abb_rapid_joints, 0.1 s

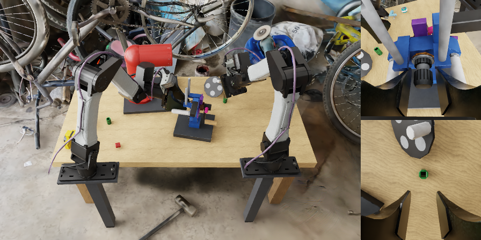R joints 13 99 47 1 -4 -6, 376 -235 477, 60 22 -77, 34 -94 0, 42. L joints -34 114 49 44 68 27, 262 -30 544, -23 -96 -13, -96 24 -13, 39. Camera -578 26 1402, 66 -3 -75, -4 -100 0
T_ROB_R: MoveAbsJ [12.6,98.7,47.2,1.2,-4.4,-5.8], vmax, fine, tool0;
T_ROB_R: g_MoveTo 41.6;
T_ROB_L: MoveAbsJ [-34.2,113.9,49.4,43.5,67.8,26.8], vmax, fine, tool0;
T_ROB_L: g_MoveTo 39.2;

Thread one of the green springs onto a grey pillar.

T_ROB_R: MoveAbsJ [12.8,98.7,47.5,1.2,-4.1,-5.7], vmax, fine, tool0;
T_ROB_L: g_MoveTo 39.6;
